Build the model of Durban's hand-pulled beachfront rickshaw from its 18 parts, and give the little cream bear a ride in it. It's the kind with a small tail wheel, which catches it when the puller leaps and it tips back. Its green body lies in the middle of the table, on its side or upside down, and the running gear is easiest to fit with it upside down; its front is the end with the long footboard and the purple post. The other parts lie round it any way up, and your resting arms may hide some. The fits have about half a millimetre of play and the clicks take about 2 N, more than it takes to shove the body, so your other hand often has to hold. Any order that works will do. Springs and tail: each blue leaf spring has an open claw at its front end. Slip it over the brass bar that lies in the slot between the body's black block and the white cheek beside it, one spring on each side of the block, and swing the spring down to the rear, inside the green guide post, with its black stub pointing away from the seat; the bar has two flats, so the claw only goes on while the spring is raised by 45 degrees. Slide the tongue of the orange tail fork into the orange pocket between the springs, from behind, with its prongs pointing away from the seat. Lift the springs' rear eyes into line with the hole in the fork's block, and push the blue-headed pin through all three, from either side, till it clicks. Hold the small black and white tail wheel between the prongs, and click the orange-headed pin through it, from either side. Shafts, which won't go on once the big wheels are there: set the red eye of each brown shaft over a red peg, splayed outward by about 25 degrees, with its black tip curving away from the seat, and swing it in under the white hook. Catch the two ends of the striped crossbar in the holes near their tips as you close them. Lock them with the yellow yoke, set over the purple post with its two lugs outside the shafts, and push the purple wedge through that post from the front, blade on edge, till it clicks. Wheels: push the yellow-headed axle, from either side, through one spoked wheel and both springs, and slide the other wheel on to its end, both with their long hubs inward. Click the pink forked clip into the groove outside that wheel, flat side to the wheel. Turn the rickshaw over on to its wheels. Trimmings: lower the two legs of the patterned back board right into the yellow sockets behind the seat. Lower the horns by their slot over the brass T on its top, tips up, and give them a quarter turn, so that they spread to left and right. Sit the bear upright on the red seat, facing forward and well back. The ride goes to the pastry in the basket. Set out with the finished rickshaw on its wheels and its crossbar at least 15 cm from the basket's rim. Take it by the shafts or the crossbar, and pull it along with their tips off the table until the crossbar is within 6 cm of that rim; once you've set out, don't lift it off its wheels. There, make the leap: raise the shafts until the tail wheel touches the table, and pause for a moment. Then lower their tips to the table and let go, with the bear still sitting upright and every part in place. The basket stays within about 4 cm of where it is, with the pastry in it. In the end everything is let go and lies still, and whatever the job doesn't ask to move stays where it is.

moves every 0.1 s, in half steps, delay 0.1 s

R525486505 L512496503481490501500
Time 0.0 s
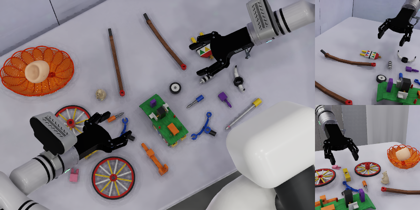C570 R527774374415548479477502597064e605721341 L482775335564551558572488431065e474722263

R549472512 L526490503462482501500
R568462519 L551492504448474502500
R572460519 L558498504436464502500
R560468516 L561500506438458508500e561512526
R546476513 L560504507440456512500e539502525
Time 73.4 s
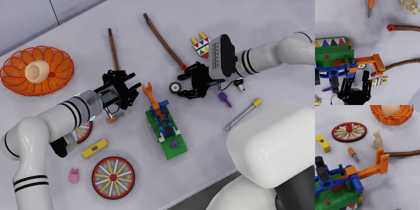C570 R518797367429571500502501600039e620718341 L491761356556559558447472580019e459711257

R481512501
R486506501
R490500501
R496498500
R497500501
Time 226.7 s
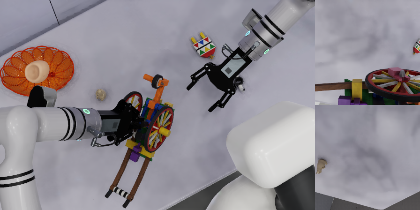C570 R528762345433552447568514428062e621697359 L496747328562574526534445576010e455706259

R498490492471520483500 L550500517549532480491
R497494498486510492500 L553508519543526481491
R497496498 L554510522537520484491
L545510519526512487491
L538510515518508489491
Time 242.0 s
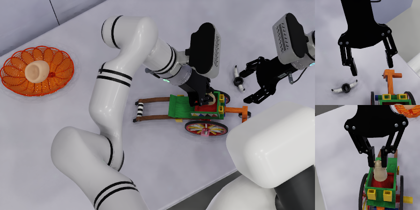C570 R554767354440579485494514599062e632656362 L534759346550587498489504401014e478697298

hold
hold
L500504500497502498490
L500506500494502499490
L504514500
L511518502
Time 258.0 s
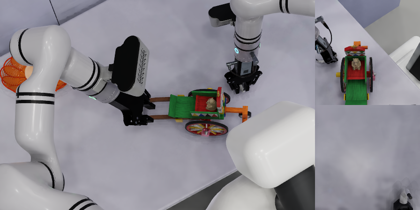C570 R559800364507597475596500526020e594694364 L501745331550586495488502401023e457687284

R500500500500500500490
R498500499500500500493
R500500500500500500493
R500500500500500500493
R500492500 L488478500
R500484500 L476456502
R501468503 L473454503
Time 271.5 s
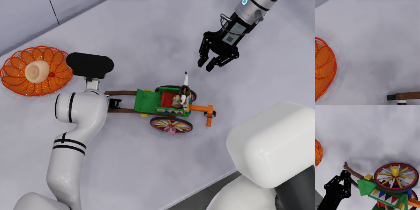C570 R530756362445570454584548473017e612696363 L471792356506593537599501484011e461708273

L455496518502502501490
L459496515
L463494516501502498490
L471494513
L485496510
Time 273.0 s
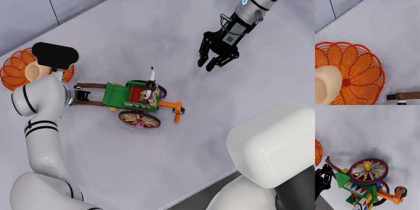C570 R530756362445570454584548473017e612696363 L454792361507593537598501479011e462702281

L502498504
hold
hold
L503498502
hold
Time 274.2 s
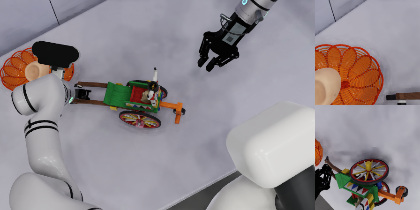C570 R530756362445570454584548473017e612696363 L455791362508592537598500480011e461701280

L497464498
L495462497
L495462497
L497462498
L497462498
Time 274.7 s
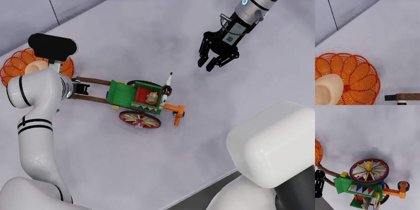C570 R530756362445570454584548473017e612696363 L455783362508592537598500480011e458699279

L497464501
L497468501
L499476502
L500482500
L500488500
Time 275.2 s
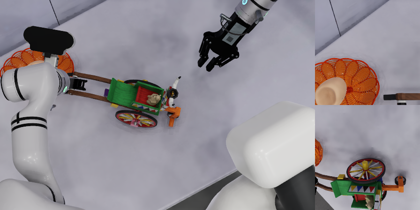C570 R530756362445570454584548473017e612696363 L454775362507592537598500480011e456695278

L500490500
L500488500
L500486500
L499488502
L500490500
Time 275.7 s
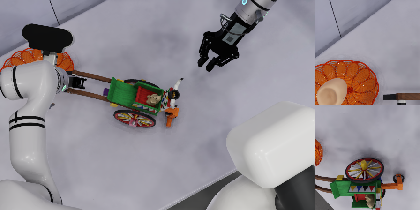C570 R530756362445570454584548473017e612696363 L454773362507592537598500480011e455694277

L502492501
L500492500
L500494500
L499496502
hold
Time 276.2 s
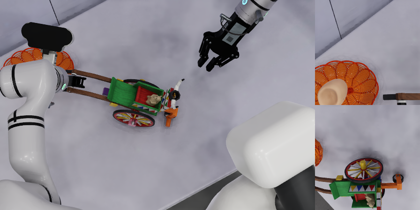C570 R530756362445570454584548473017e612696363 L454771362507592537598500480011e455694277

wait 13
L500510500
L500520500
L501532498
L502540497
L502544497
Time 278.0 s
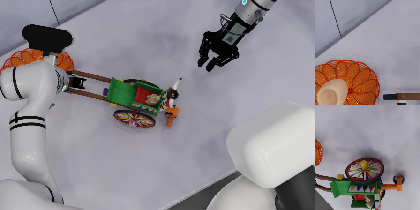C570 R530756362445570454584548473017e612696363 L454775362507592538598501480011e456695278

L503544499
L503544499
L505544499
L505544499
L504540498
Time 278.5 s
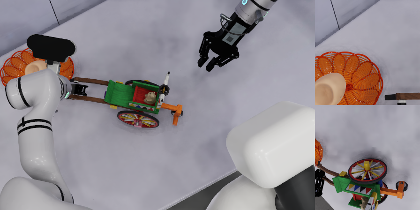C570 R530756362445570454584548473017e612696363 L454784362507592537598501480011e459699279

L503526499
L504522500
L503522502
L506518501
L505514503
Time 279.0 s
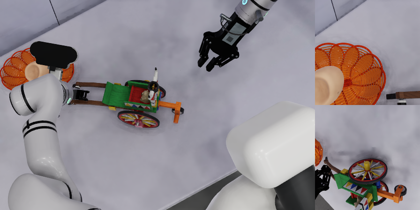C570 R530756362445570454584548473017e612696363 L453791361507593537598501480011e461701280

L503514502
L503508502
L504506505
L504508505
L503510502
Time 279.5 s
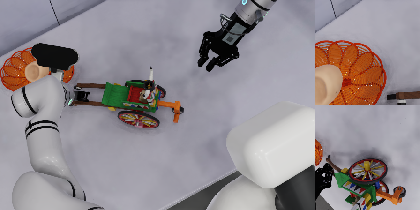C570 R530756362445570454584548473017e612696363 L454794361507593537598501480011e463702281

L505510503
L503508502
L503506502
L502502504
L502502504
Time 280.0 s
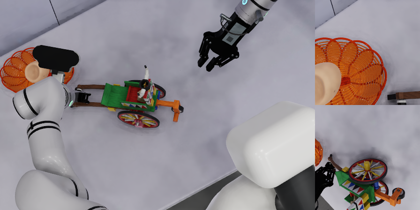C570 R530756362445570454584548473017e612696363 L454796361507593537598500480011e464703282

L502500504
hold
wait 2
L502500501500500500514
L503500499500500500510
L501494498500500500507
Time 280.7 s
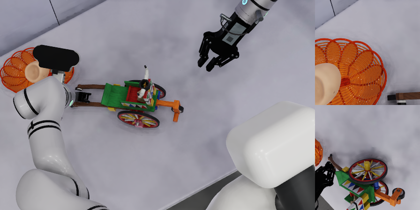C570 R530756362445570454584548473017e612696363 L454796362507592537598500480016e464703282

L497488494
L494486490
L494486490
L494486490
L494486490
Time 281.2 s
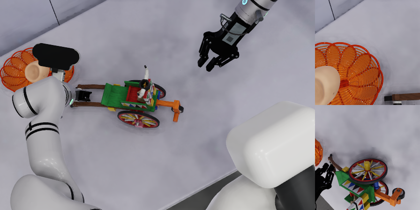C570 R530756362445570454584548473017e612696363 L455792361508592538598500480020e461702280

L492474486
L492462482
L490456481
L489458480
L490476485
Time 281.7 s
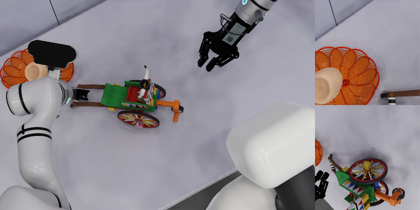C570 R530756362445570454584548473017e612696363 L455785359508592538598500480020e457700276

L492492493
L496502495
L498500496
hold
hold
hold
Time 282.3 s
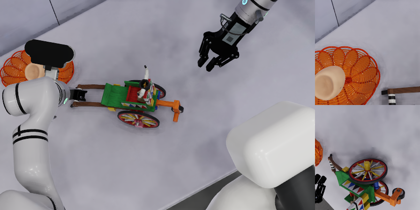C570 R530756362445570454584548473017e612696363 L454781358508592538598500480020e456699274

hold
hold
hold
hold
hold
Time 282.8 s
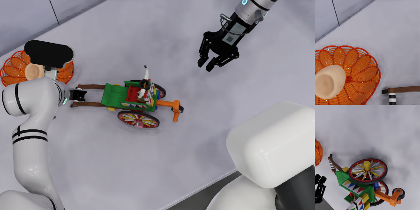C570 R530756362445570454584548473017e612696363 L453781357507592537598500480020e456699274

hold
hold
hold
hold
hold
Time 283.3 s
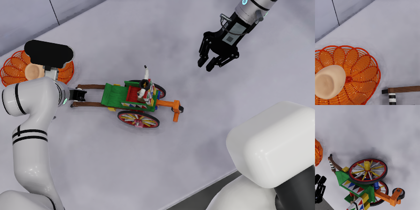C570 R530756362445570454584548473017e612696363 L453781357507592537598500480020e456699274

hold
hold
hold
hold
hold
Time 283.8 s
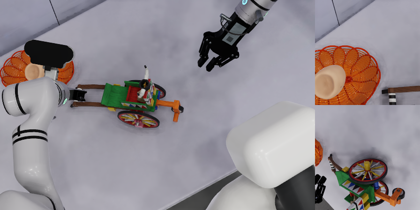C570 R530756362445570454584548473017e612696363 L453781357507592537598500480020e456699274

done
